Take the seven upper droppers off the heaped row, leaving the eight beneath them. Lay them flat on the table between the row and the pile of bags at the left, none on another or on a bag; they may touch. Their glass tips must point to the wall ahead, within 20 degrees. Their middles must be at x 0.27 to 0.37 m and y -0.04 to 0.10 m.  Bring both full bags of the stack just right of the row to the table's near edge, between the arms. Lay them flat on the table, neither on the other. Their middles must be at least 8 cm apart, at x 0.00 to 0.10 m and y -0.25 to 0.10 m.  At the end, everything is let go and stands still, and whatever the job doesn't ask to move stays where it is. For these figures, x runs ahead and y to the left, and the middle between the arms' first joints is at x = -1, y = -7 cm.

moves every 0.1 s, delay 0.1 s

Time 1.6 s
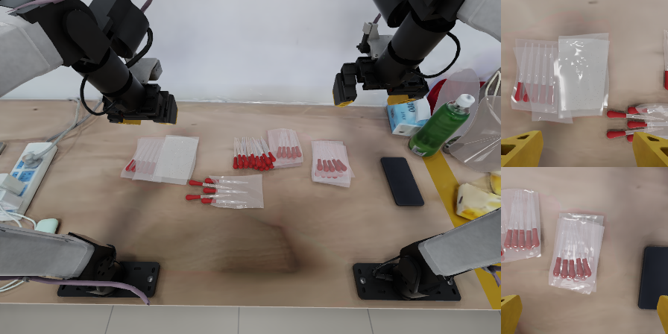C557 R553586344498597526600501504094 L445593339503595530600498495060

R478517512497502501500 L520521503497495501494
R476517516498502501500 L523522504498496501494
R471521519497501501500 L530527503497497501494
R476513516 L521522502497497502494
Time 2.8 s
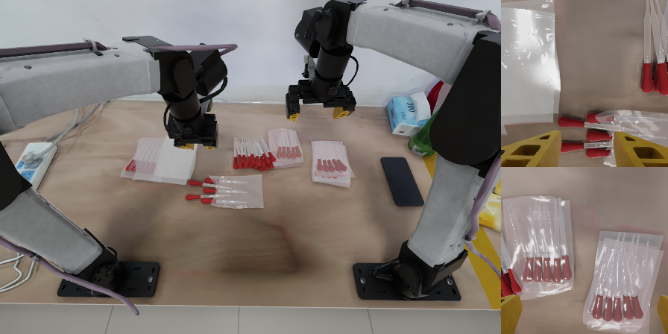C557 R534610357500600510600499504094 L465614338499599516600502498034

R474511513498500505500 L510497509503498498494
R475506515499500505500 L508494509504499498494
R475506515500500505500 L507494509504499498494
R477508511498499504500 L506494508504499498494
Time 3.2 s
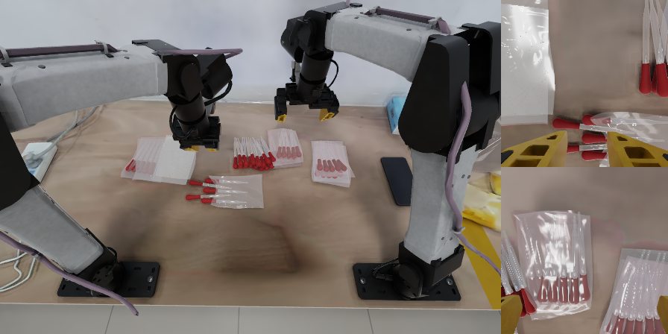C557 R528616361499600506600501504094 L467615338498599516600502499025

R480506508498499503500 L506494508504499498494
R482503508499500504500 L505495506503500499494
R484502506500500503500 L503496504
R485501505500500503500 L501498503
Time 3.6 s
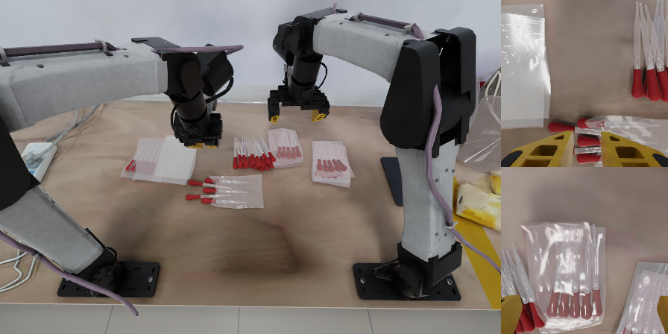C557 R524619364498600504600502505094 L468614339500598518600500499017

R485501505499500503500 L499500502
R485502505499500503500
R485502506499500503500
R487500504500500503500
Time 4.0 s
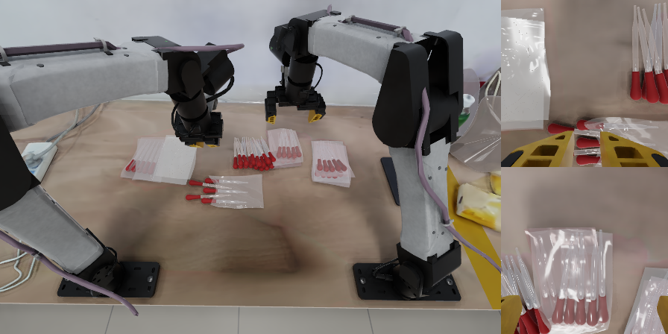C557 R522621365498600503600502505094 L468614340500598519600500499016

R489498503500499503500
R490496502501500503500
R490496502501500503500
R491496501500500503500
R491496501500499503500
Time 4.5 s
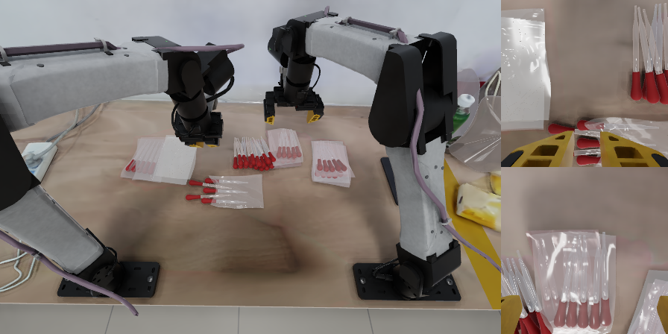C557 R522621365498600502600502505094 L468614340500598519600500499016

R492497502
R495499500
R498501500
hold
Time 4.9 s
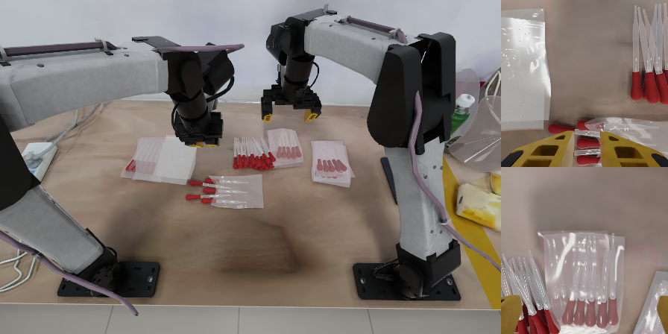C557 R519620366495600503600505505094 L468614340500598519600500499016

hold
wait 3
R499506496498499498500
R499512491495499497500
R499522492494499496500
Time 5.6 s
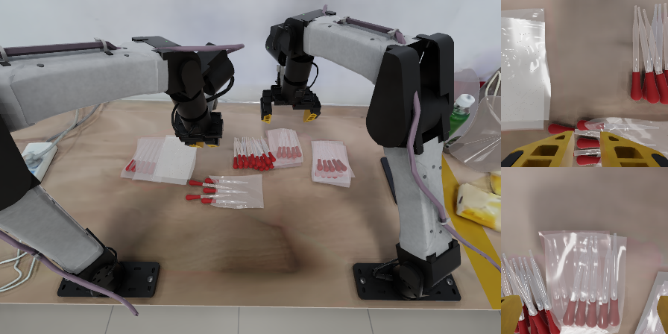C557 R519621365496600502600504506094 L468614340500598519600500499016

R500527495494499497500
R501523498496500497500
R502519498496500498500
R501516499498500498500
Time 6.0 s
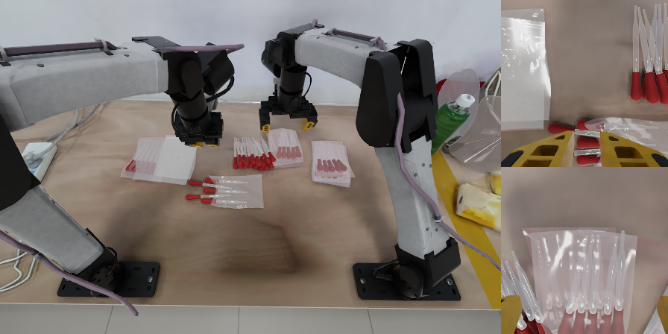C557 R519629363499600495600501506094 L468614340500598519600500499016

R501515500498500499500
R501512500
R501511500499500499500
R501511500
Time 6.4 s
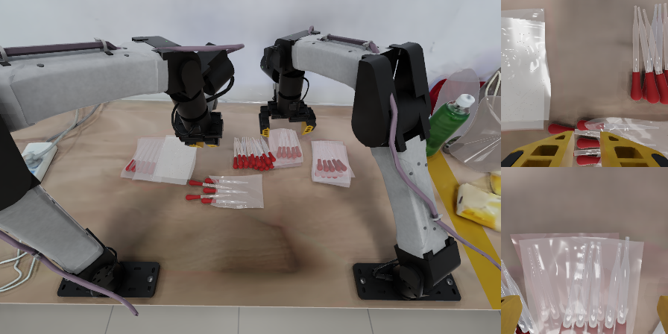C557 R519632363500600493600500506094 L468614340500598519600500499016

R501513499498500499500
R501513499
R501512499
R501509500
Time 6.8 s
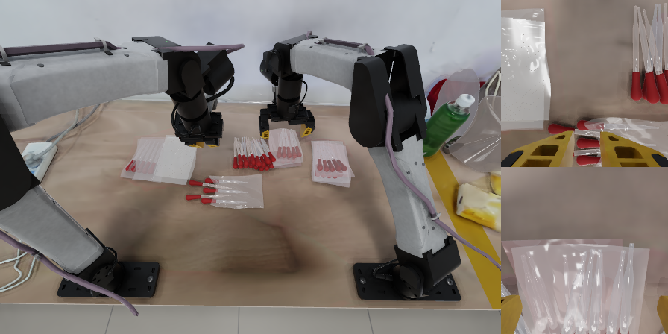C557 R519635363501600491600499506094 L468614340500598519600500499016

R501507499
R502506498
R502506498
R502506498498500499494
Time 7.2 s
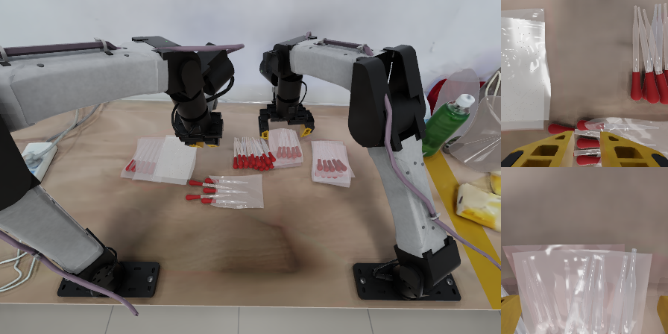C557 R519635364501600492600500506094 L468614340500598519600500499016

R502506498498500499494
R502505498499500499488
R502502499500500499488
R502500499500500499488
